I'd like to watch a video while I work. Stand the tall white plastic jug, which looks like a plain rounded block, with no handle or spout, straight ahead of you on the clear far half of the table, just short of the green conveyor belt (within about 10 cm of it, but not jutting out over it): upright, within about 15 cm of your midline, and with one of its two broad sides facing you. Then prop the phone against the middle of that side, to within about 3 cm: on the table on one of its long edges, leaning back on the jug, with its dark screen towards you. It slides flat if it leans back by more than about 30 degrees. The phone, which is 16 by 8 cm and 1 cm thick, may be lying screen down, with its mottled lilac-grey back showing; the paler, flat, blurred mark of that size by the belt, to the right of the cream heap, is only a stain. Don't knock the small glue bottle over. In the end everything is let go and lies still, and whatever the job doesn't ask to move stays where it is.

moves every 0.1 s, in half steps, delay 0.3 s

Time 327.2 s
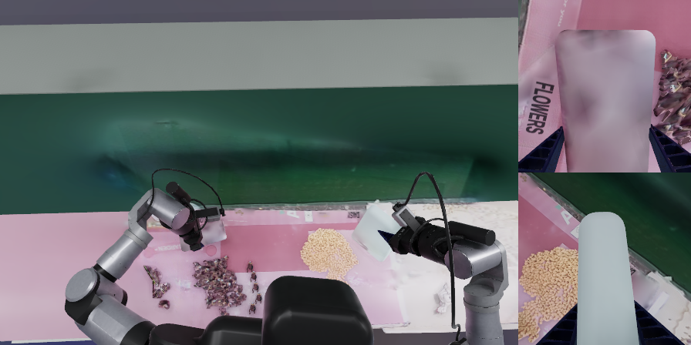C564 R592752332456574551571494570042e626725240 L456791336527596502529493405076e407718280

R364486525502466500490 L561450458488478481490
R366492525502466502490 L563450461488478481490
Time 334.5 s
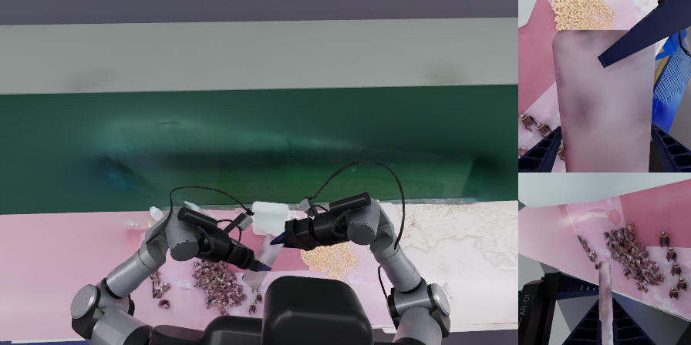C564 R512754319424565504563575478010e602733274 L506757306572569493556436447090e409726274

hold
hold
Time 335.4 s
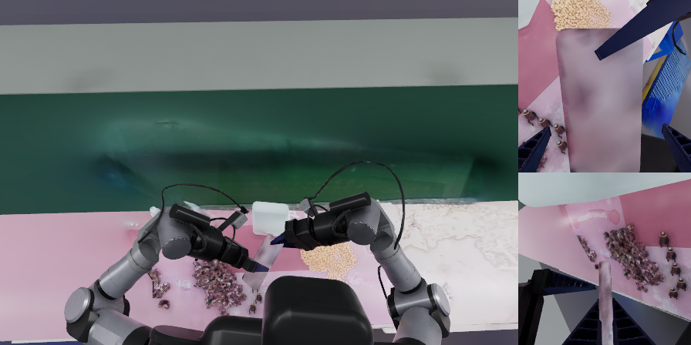C564 R512754319425566504563574479010e602733274 L501752306573568493555436447103e406723272

R513538506466522494491 L406470514
R517544508460526494491 L422476511
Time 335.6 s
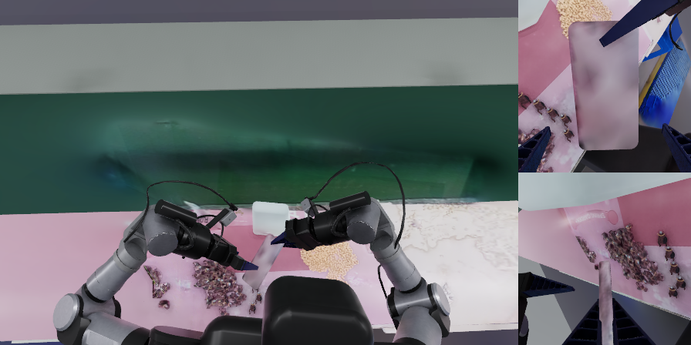C564 R513754319425567504564573475010e602733274 L493747306573568493555436446103e402719269

R515544508460528494491 L437480509
R515544508461528492491 L457488505
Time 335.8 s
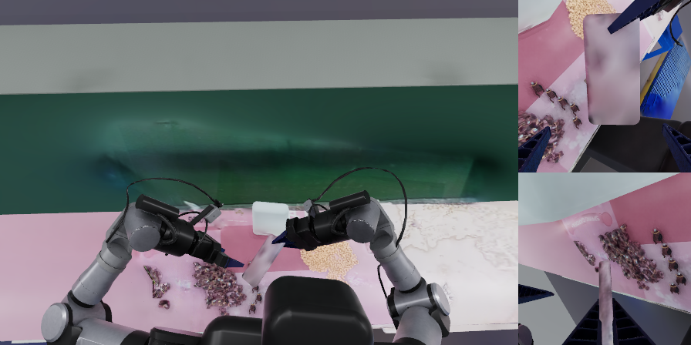C564 R514757320427568503563569463010e602733274 L484744308573568493555436446103e399716265

R515544508461528492491 L471492505
R515542510463528490491 L484496500
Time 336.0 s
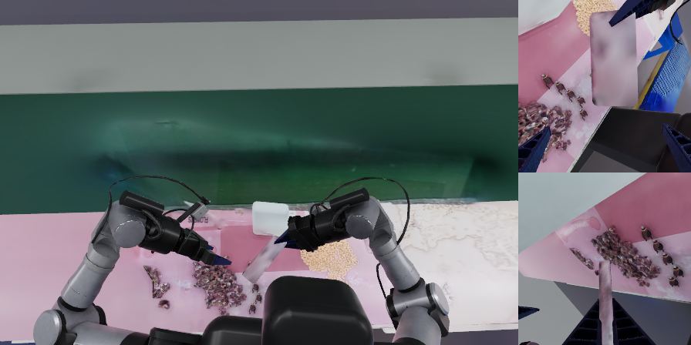C564 R516762321429570500560561447010e601733274 L477741308573568493555436446103e397714263

R517544508463530490491 L492498501e490474497
R515544508463530490491 L496500500e490472497
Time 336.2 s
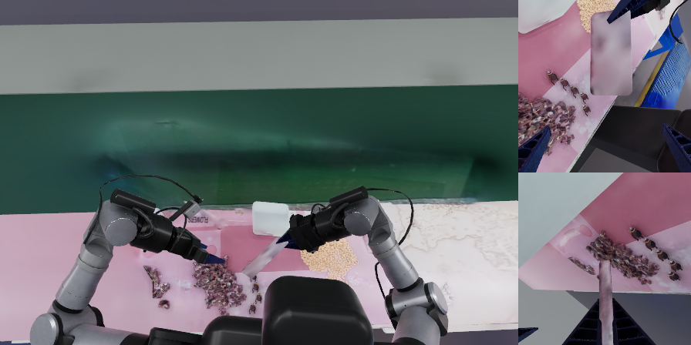C564 R518766322431572498555550433010e600734274 L473740309573568494555436447103e396713262

R517546508463530488491 L496504500
R515544508463530488491 L496502500
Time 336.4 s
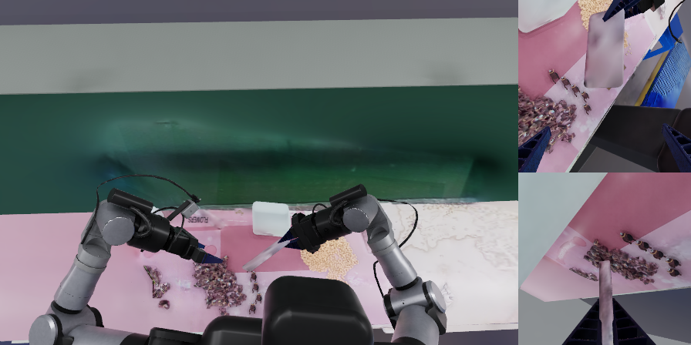C564 R519771323433574495549539422010e600734275 L472740309573568494555436447103e396712262

R515544508463530488491
R515544508465532486491
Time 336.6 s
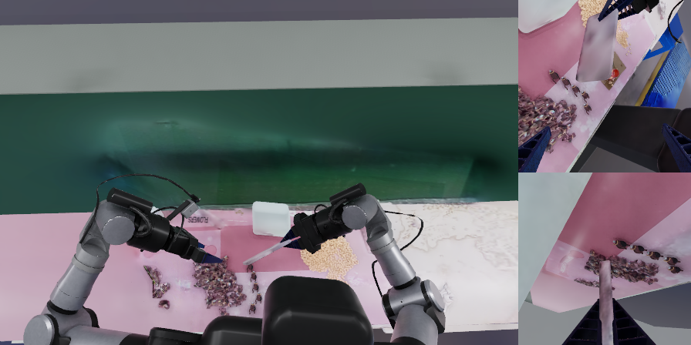C564 R521775324435576492540525412010e599734276 L472740309573568494556436447103e395710261

R517544510468532484491
R515542508468532484491
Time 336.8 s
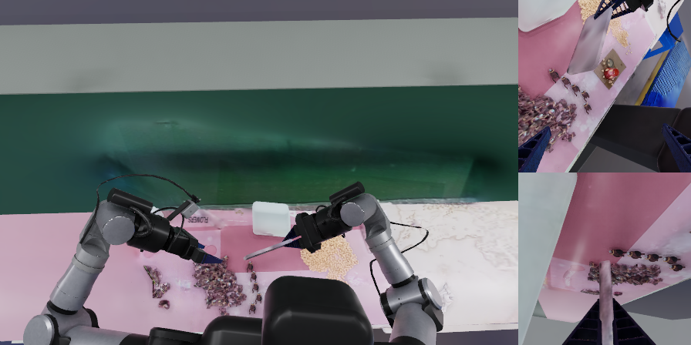C564 R523780325438578489530512405010e598734277 L472740309572569494556436447103e395710261

R515542508468532484491
R515544510469530487491 Le496488500
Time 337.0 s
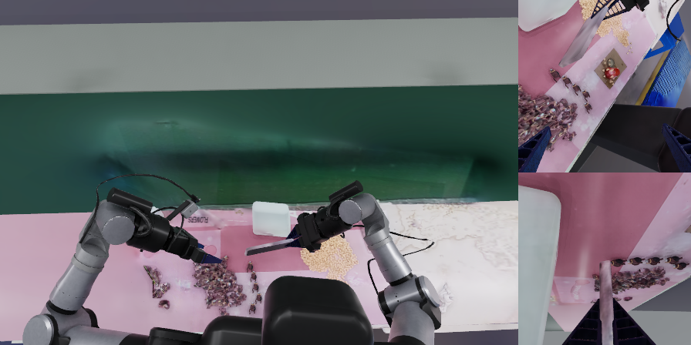C564 R525784326441579487519498402010e596733278 L472740309572569494556436447103e395710261

R515544510471530487491 Le496486500
R509538511483518490491
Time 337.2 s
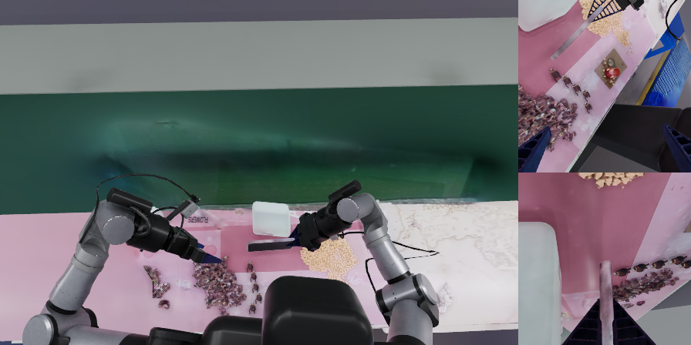C564 R527788327444581485506486401010e595733279 L471740309572569494556437447103e395709261

R502530514492506497491
R499518512
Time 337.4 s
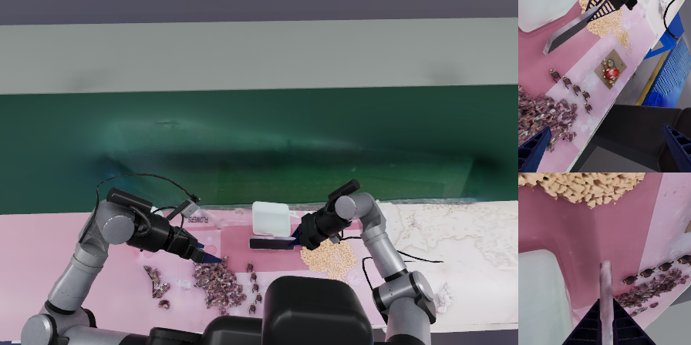C564 R529793329446582482494475403010e593733281 L472740309572569494556437447103e394709261

R499510506
R498504502
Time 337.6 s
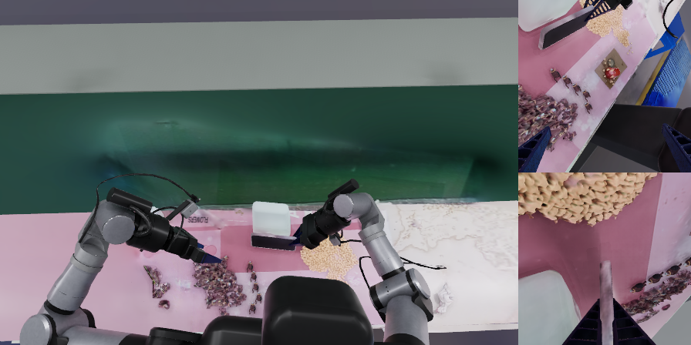C564 R530796330447583481489470405010e591732282 L471740309572569494556437447103e394708261

hold
hold
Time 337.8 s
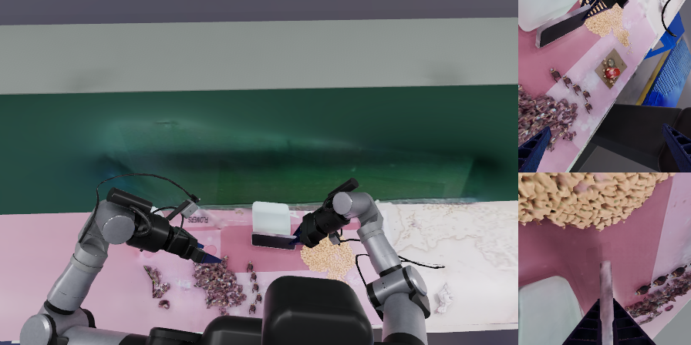C564 R530798331447582480488469406010e589732283 L471740309572569494556437447103e394708261

hold
hold
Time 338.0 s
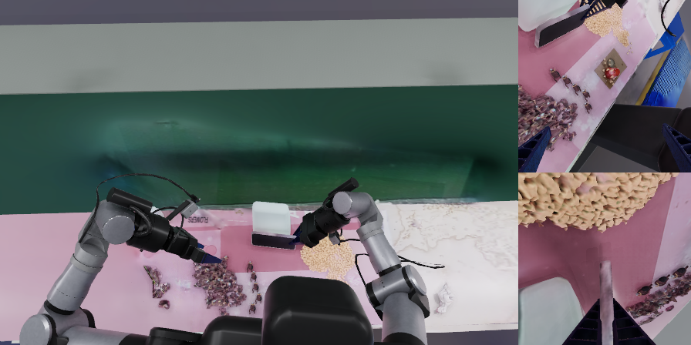C564 R530798331447582480488469406010e589731283 L471740309572569494556436447103e394708261

hold
hold
hold
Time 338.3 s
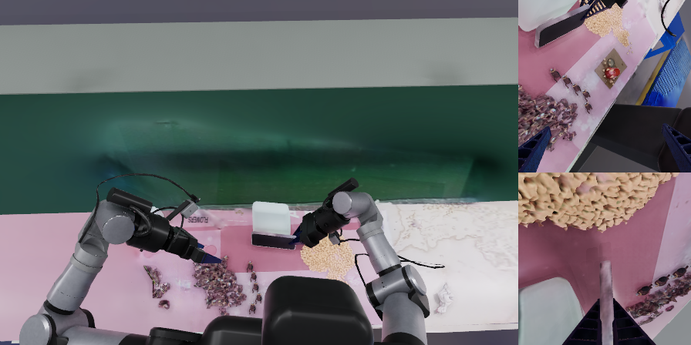C564 R530798331447582480488469406010e589731283 L471740309572569494556436447103e394708261

R500504504
R499506508
R499506508502500498491
R499506508
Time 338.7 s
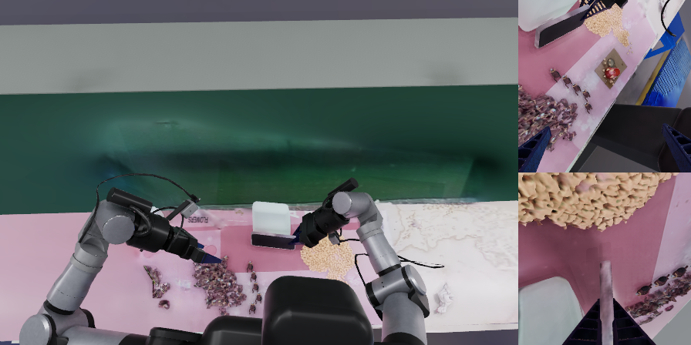C564 R530799331447582480488469406010e589731284 L471740309572569494556436447103e394708261

R499508508
R502508504
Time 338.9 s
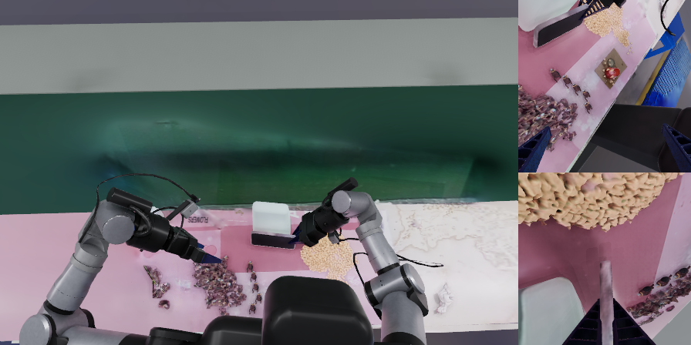C564 R530799332447582480488470405010e588731284 L471740309572569494556436447103e394708261

R502508502
R502508500
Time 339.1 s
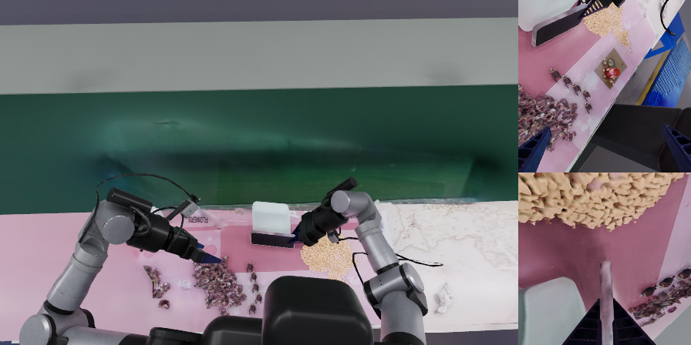C564 R529800333447583481488470405010e587731285 L471740309572569494556436447103e394708261

R502508500
R502508500
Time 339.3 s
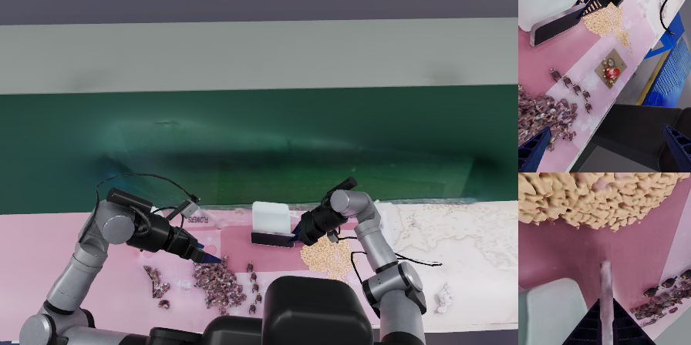C564 R529800333447583481488471405010e587731285 L471740309572569494556436447103e394708261

R500508500
R500508500
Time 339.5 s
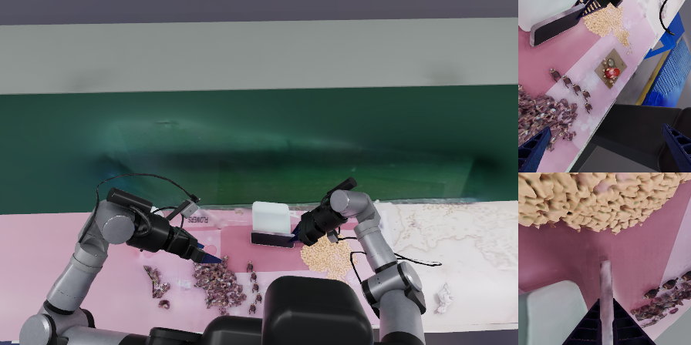C564 R529801333447583481488470405010e586731285 L471740309572569494556436447103e394708261

R500500500
R500500500
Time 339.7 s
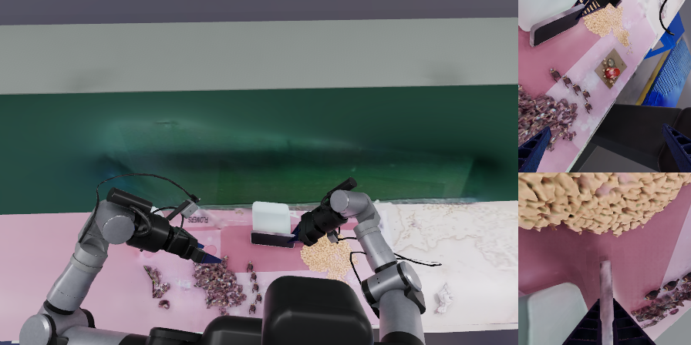C564 R529802333447583481488471405010e586731285 L471740309572569494556436447103e394708261

hold
hold
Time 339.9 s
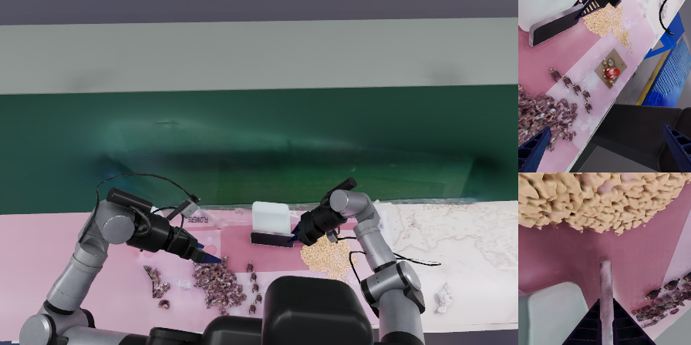C564 R529802334447583481488471405010e586730286 L471740309572569494556436447103e394708261

R502502498500500500515
R502502498500500500515
